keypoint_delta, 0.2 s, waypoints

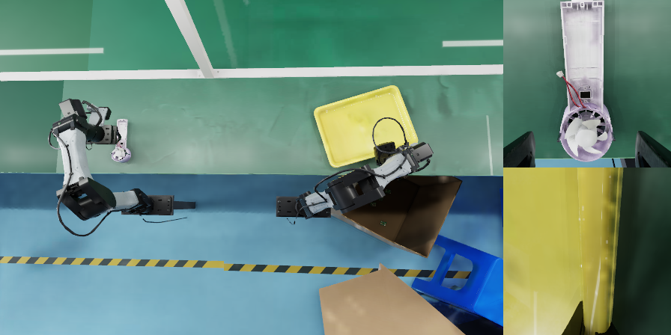R 403 1220 199, -6 93 36, 26 37 -89, 6. L -604 1139 255, 0 100 9, 100 0 -2, 67. Camera 1258, -6 99 12, 100 6 0

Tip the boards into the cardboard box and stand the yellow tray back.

R492528509491496504486493515 L501500500504501499495501498
